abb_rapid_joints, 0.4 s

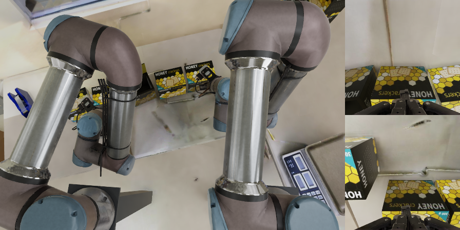R joints 89 -20 122 -220 -82 -14, 544 -145 158, 49 10 -87, -21 98 0, 0. L joints 74 -9 138 -245 -75 -28, 419 335 155, 49 11 -87, -21 98 0, 0. Camera 76 -2 1160, 30 3 -95, 0 -100 -3
T_ROB_R: MoveAbsJ [89.2,-19.9,122.1,-220.3,-81.9,-14.2], vmax, fine, tool0;
T_ROB_R: g_MoveTo 0.1;
T_ROB_L: MoveAbsJ [73.8,-8.7,138.3,-244.8,-74.6,-28.4], vmax, fine, tool0;
T_ROB_L: g_MoveTo 0.0;

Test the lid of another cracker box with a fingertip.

T_ROB_R: MoveAbsJ [91.7,-19.0,123.1,-222.7,-83.0,-11.5], vmax, fine, tool0;
